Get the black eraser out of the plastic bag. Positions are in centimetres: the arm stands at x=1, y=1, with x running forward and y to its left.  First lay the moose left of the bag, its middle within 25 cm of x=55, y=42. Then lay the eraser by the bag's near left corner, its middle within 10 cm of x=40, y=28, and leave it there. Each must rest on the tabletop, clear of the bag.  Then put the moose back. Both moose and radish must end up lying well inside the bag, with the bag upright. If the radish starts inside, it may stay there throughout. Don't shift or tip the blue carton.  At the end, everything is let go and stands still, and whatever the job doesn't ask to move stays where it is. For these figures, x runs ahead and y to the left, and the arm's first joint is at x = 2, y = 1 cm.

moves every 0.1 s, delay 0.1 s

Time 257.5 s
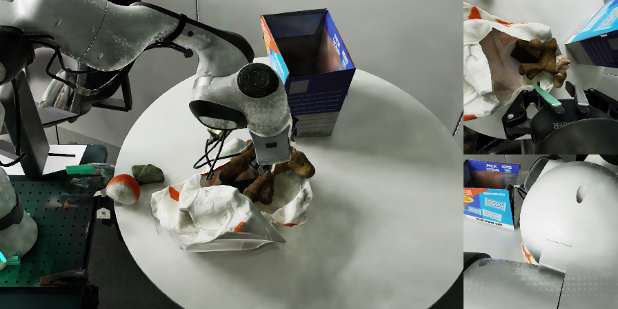C549 R527755466520594528566466567067e405649449

R527510514505505499500
R524508512505504499500
R521507511504504499500
R518505510504504499500
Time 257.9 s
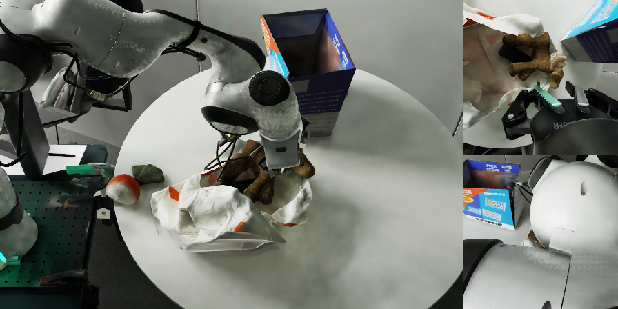C549 R533759469521593531568463564067e410652448

R517504509503504499500
R516503509503504499500
R515503509503504499500
R515503508503503499500
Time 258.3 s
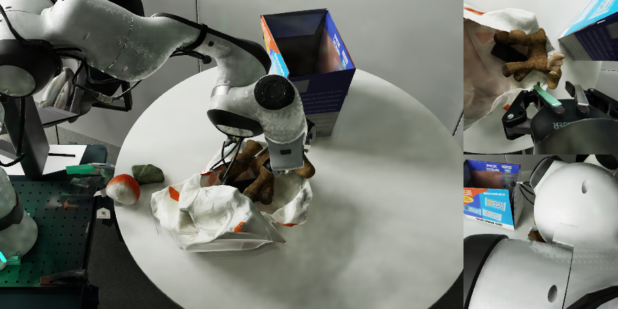C549 R536761471522592532569462562067e413654448

R512501507502503499500
R510500505502503499500
R509498505502502499500
R507498504
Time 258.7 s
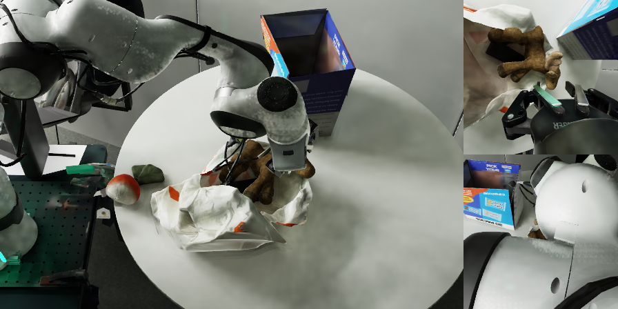C549 R537762472522592533569461561067e415656449

R507497504
R507498504
R506498503
R504499502
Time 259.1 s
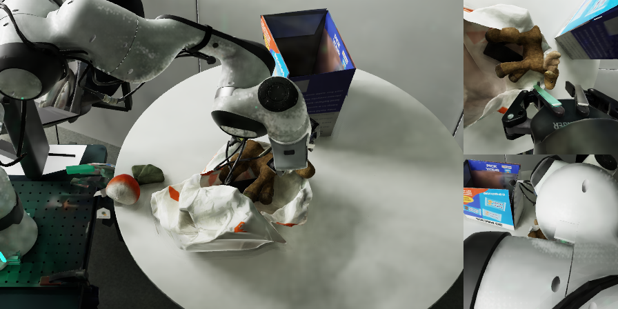C549 R538762472523591534570460560067e415656449

R502500501
hold
hold
hold
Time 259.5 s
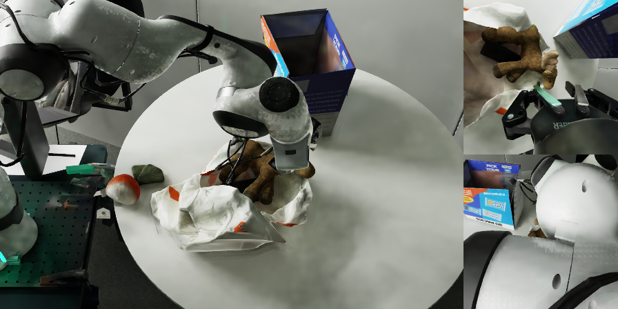C549 R539762473524591534570460559067e416656449

hold
R502510503
R505518506500501500500
R506524508
R507525508
R506521507
R506516505
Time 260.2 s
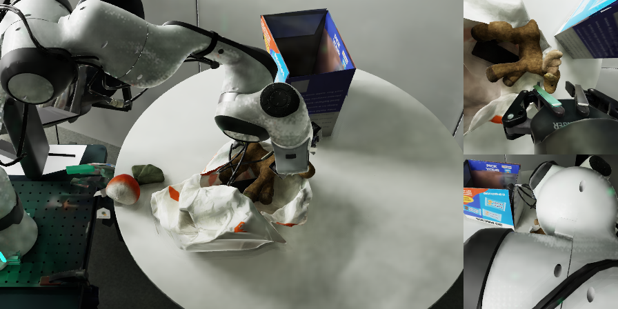C549 R540768475524591534570460558067e419659449

R505511504
R504508503
R504507503
R504508504501501500500
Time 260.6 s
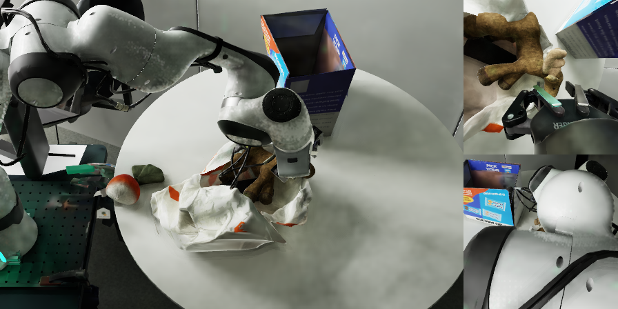C549 R541772476524591534571460558067e421661449

R503508504
R502506503
R502504501
hold
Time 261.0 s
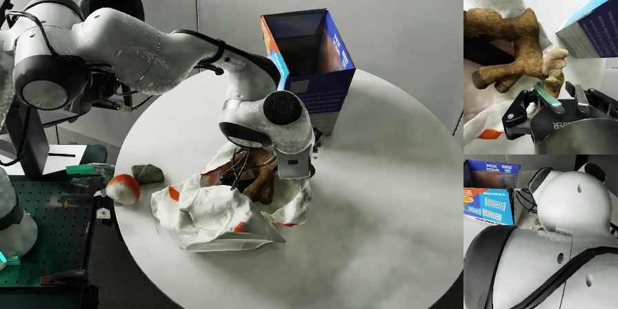C549 R542774477524591534571459557067e422662450

hold
hold
hold
hold
R500500500500500500460
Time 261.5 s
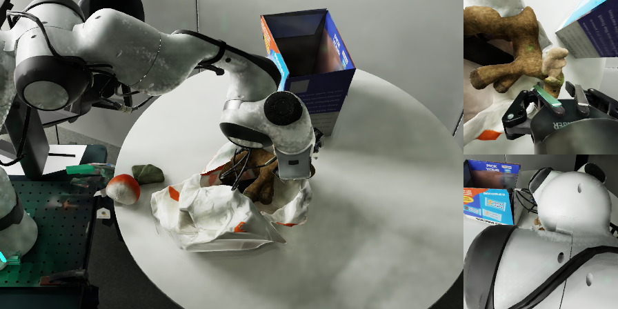C549 R542774477524591534571459557067e423662450

R500500500500500500460
R500500500500500500460
R500500500500500500460
R499500500500500500460
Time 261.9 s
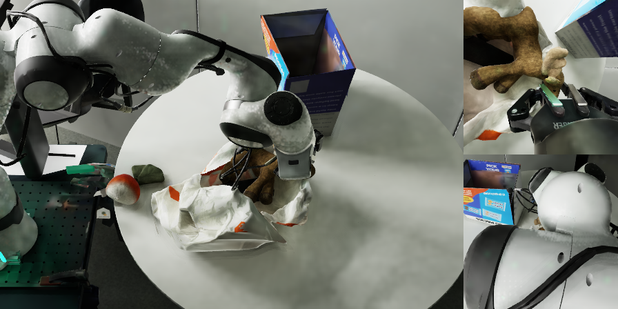C549 R543774477524591534571459557041e423662450

R499501500500499500461
R499500500500499500463
R499500500500499500463
R499500500500499500463
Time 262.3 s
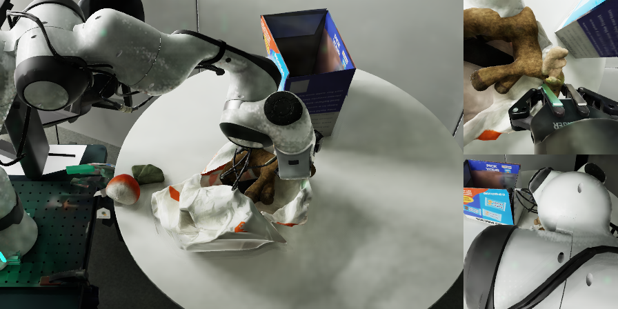C549 R543774478524591535571459557037e423663449

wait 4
R506488498501500501490
R514477496502500503490
R527466492504501506490
R537460488506503509490
R537459485506507513490
R532461486506510517490
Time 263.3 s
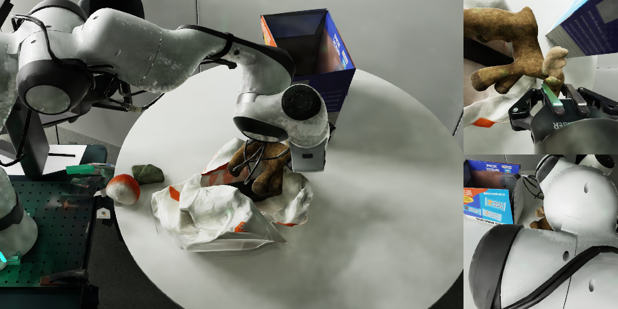C549 R550762477519589541574459554037e425665448

R522476489503509514490
R515489493500506509490
R509500495498503506490
R504504496498502504490
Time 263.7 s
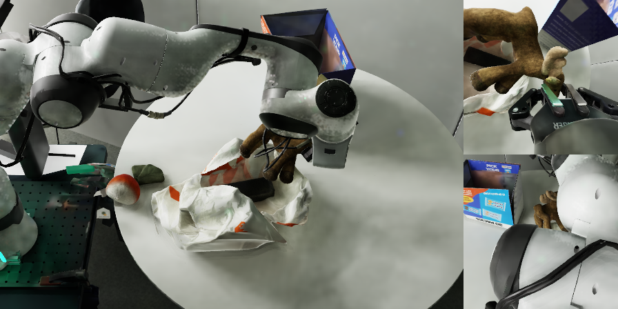C549 R555755475514588545580464547037e430670446

R502503496497502503490
R500501495497502503490
R499499496498501502490
R499498497
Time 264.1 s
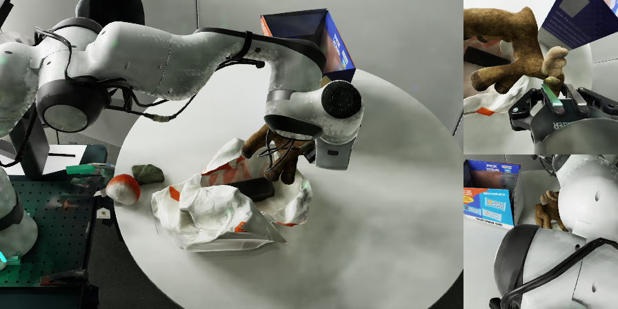C549 R555757475512589544582466547037e431672446

R499499498
hold
hold
hold
